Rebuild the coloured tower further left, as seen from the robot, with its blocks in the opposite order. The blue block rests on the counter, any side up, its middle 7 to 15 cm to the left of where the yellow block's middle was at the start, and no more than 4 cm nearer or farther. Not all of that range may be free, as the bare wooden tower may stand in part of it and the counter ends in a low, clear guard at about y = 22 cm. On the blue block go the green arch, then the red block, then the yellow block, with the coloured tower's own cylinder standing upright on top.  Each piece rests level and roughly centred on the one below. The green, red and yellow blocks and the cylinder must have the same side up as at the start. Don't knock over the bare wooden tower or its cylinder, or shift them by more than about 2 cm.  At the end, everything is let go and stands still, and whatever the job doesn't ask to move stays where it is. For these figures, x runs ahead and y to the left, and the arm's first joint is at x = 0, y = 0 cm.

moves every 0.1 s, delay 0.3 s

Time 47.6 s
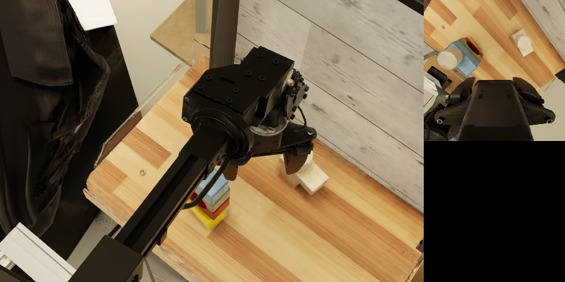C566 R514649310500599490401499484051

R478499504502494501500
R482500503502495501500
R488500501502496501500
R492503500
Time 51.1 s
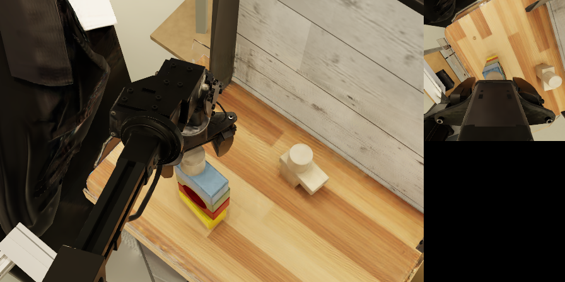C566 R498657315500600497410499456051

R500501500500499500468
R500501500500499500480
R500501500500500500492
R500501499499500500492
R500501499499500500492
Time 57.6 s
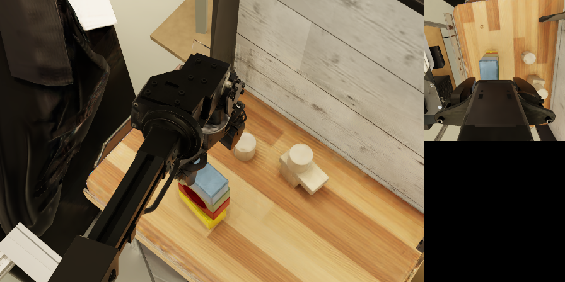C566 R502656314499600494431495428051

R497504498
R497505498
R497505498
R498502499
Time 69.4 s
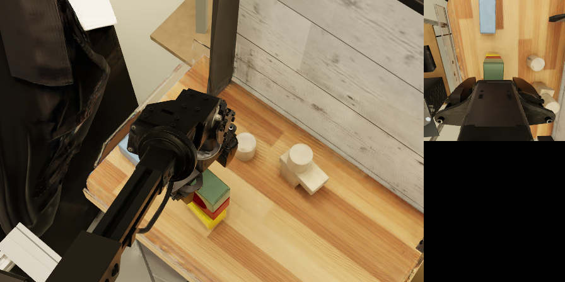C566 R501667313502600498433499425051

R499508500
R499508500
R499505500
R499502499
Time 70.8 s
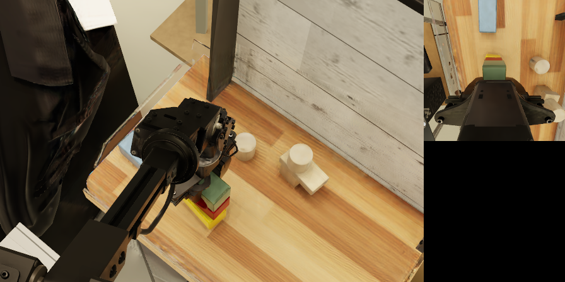C566 R501671313502600497434499425029

R498491501
R497483503
R485484510
R474488518
R475491516
R473496516
R471499518
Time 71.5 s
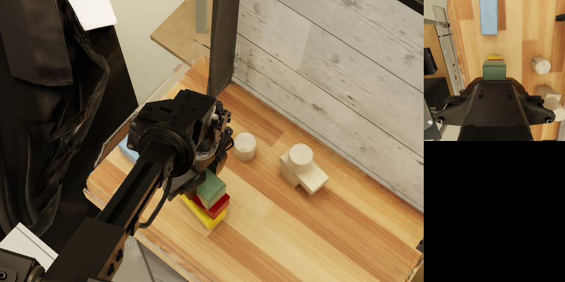C566 R498669314501600495432497426029

R472499518
R477508512
R483511509
R486512508
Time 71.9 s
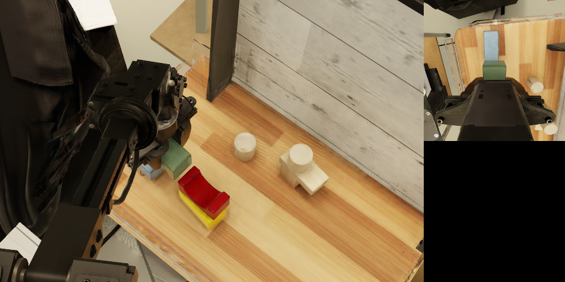C566 R488667322501600498433499426029

R488509509
R491506507
R494505505
R497505504
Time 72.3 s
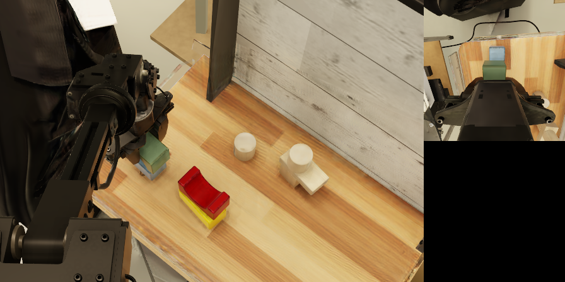C566 R482671325501600495434497425029

R498506503
R498506502
R497506502
R498506501
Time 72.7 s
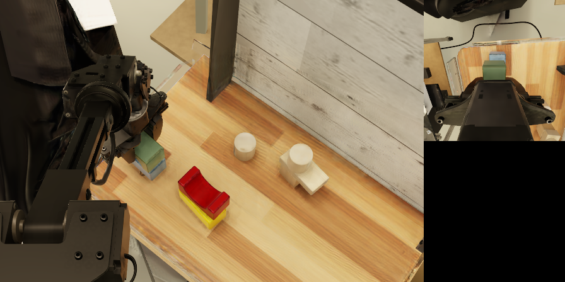C566 R481674326501600495434497425029

R498503501
hold
R498499501
R498499501
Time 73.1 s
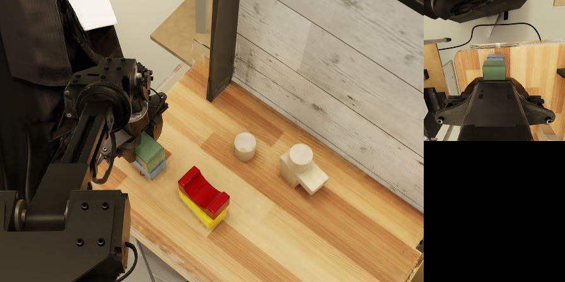C566 R481676327501600496434498425029

hold
hold
hold
hold
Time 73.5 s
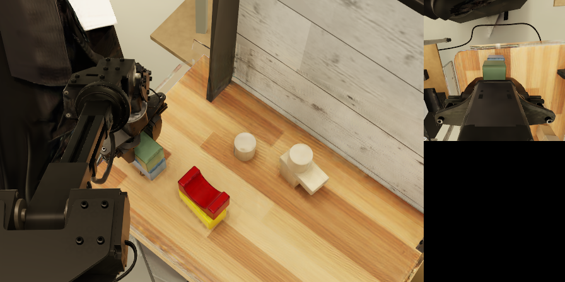C566 R481676327501600496434498425029

R500502500
R501505500
R502507500
R501508499
R501505498
R501502498
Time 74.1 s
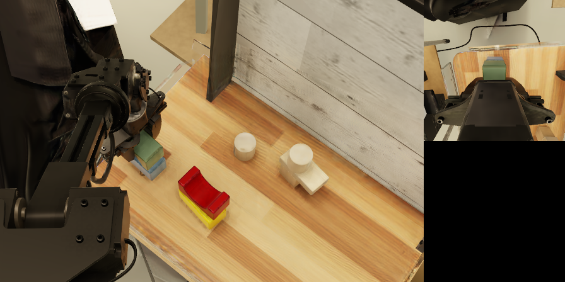C566 R481677328501600498434499425029

R501501499
R501501499
R501501499
hold
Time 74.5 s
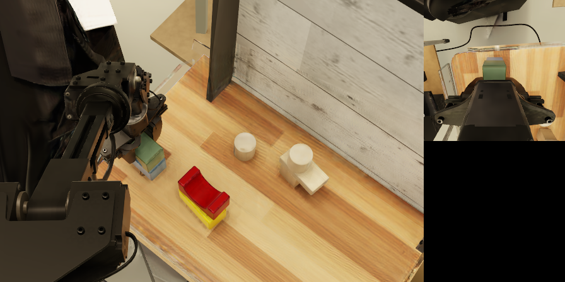C566 R481678328502600497434499425029

R501501499500500500523
R501501499500499500523
R500500500500500500516
R500499500
R500490500
R500482500
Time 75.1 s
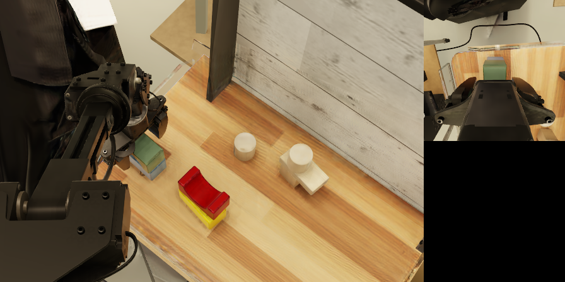C566 R481679327502600497434499425049

R505471497
R511462494
R521471490
R531486486
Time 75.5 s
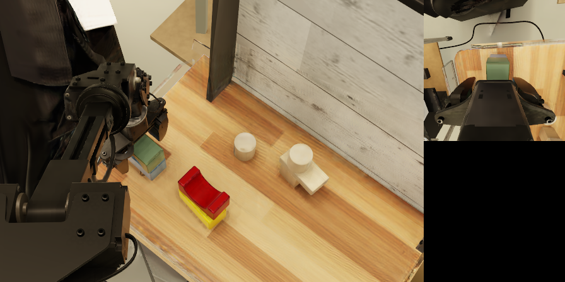C566 R480677326501600494434496425051

R528494485
R524500486
R520503488
R517504490
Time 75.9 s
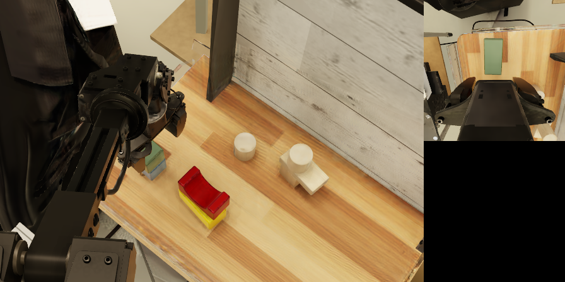C566 R488668322501600496435497424051

R514503493
R511502494
R507503497
R504505498
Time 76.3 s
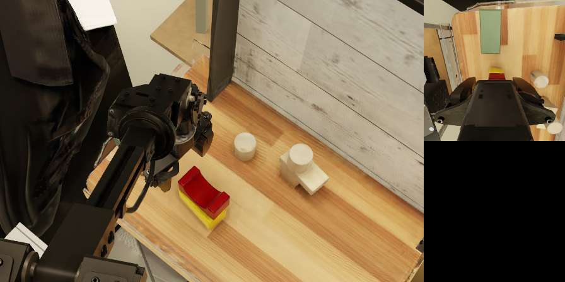C566 R495670317501600494435496424051

R503506499
R503507498
R503507499
R503505499
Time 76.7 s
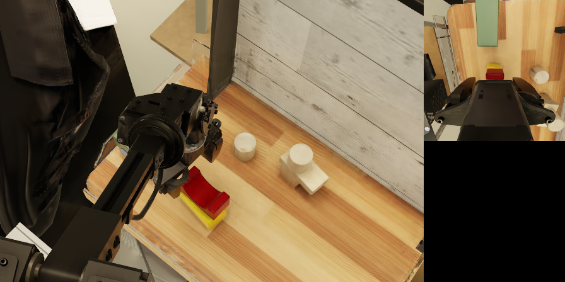C566 R497671316501600496434498425051

R502503499
hold
hold
hold
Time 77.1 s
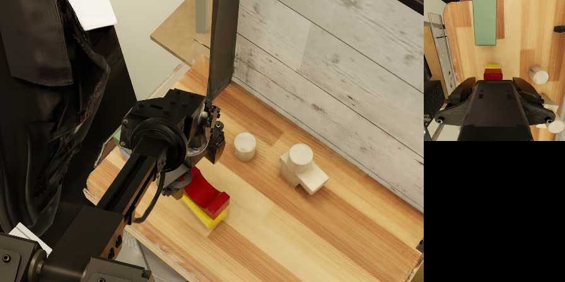C566 R498673316502600497434499424051

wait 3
R499503500
R499506500
R500508499
R499505499
R499505500
R499506500
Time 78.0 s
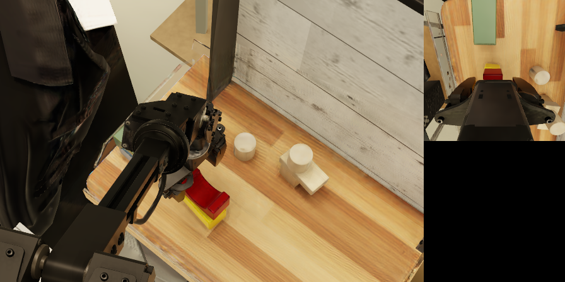C566 R498674316502600497434499424051

R499507500
R499505500
R498505500
R498506500
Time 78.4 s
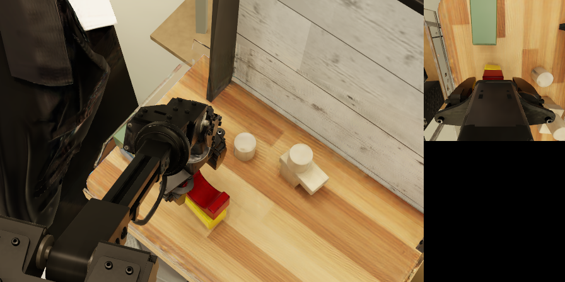C566 R498677316502600497434499424051

R499508500
R499505500
R499502500
hold
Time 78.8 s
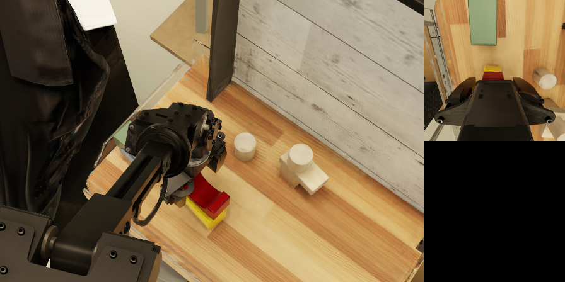C566 R498679316502600497434500425051

hold
hold
R499500501500500501469
R499500501500500500469
R499500500500500500480
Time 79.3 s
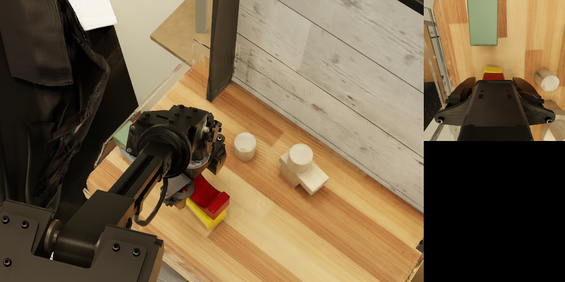C566 R498680315502600497434499425051

R500500500500500500490
R501500501500500500490
R500500500500500500491
R500490500
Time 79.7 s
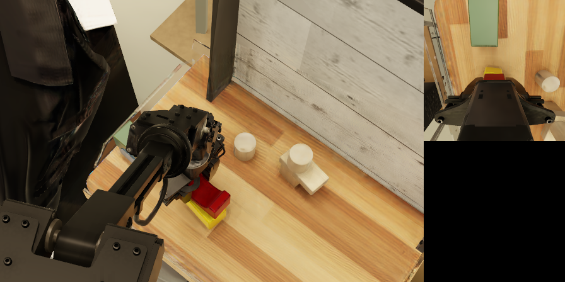C566 R498680316502600497434499424029

R500480500
R492469506
R483462513
R475470520
R470483521
R472491517
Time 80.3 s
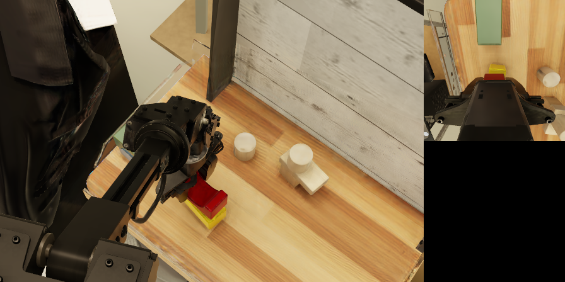C566 R496674315500600493433495426029

R475496514
R479499512
R482501510
R486501508
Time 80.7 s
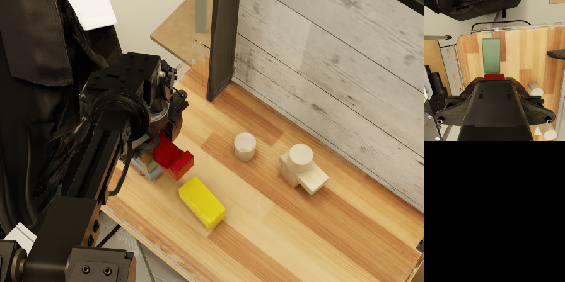C566 R486666324500600498433499426029

R489501506
R493500504
R496502502
R497504501
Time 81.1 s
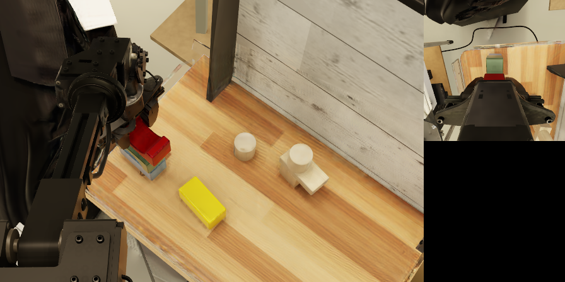C566 R480667328500600498434499425029

R497506502
R497506502
R497507503
R498505502
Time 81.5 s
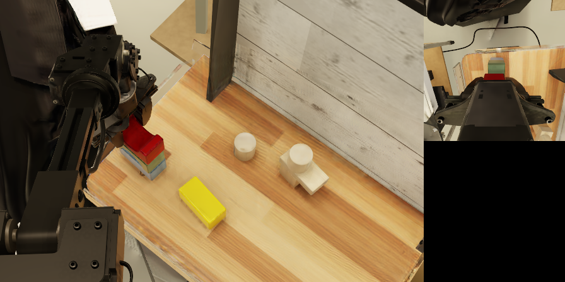C566 R478668329500600496434497425029

R499502502
hold
hold
hold
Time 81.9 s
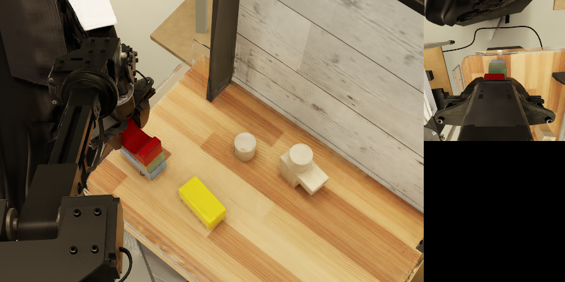C566 R477670329500600496434497425029

hold
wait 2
R499502502
R500505502
R500507502
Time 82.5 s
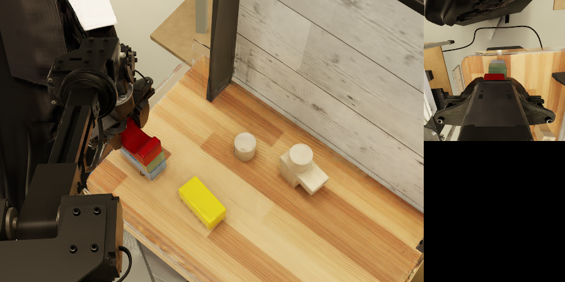C566 R477670329501600496434497425029

R500507501
R500504500
hold
hold
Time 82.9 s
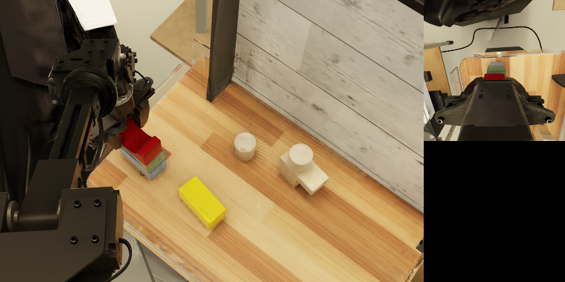C566 R477672330501600496434498425029

hold
R500501499499500500523
R500501499499500500523
R500500500500500500516
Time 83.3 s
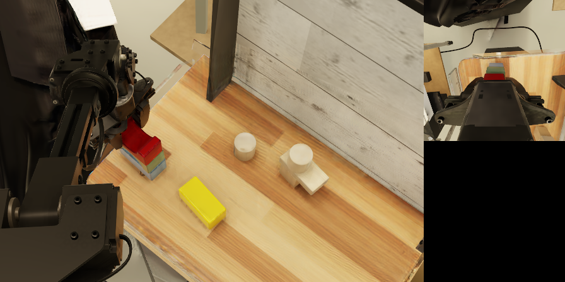C566 R477673330501600496434498425029

hold
R500489499
R500479499
R507467496500501500500
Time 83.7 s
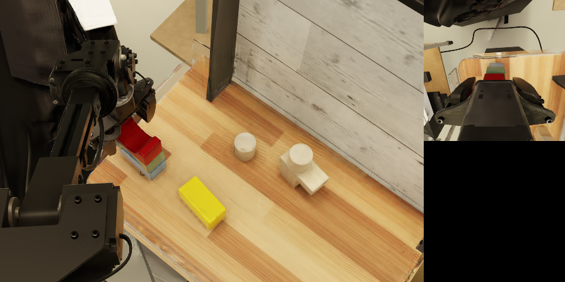C566 R477673330501600496434498425051

R514459492
R523476486502504500500
R530498482502507500500
R530509479500507500500
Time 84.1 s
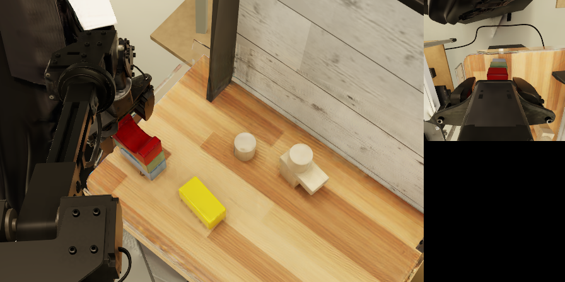C566 R477667328501600493434495425051

R529513480500506500500
R529514481501505500500
R527515481500504500500
R523517484500503500500
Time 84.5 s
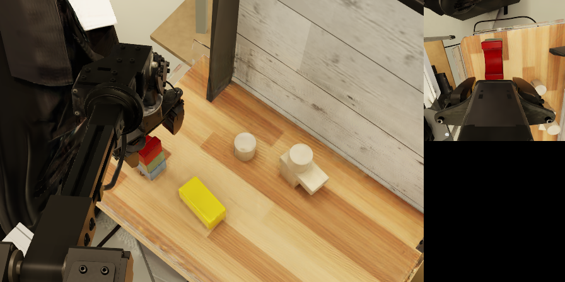C566 R487665322500600494429496429051

R518517488
R514516489
R512513491
R509511492
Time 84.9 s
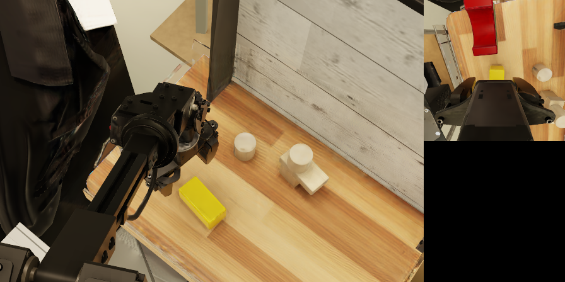C566 R496671316501600496427498431051

R506510495
R503509497
R501509497
R501509497
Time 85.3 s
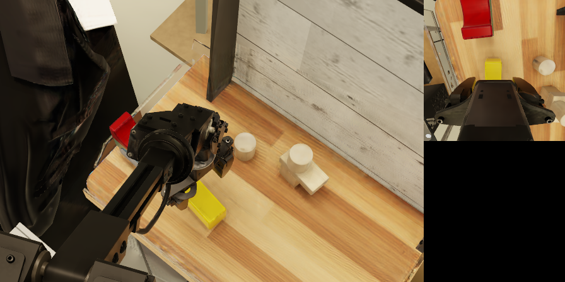C566 R500675313502600497427499432051

R501509498
R501509498
R501506498
R501503498
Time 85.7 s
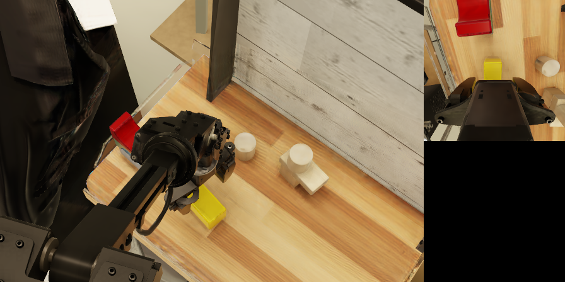C566 R500678313502600497427499431051

R501501498
R501501498
R501501498
hold
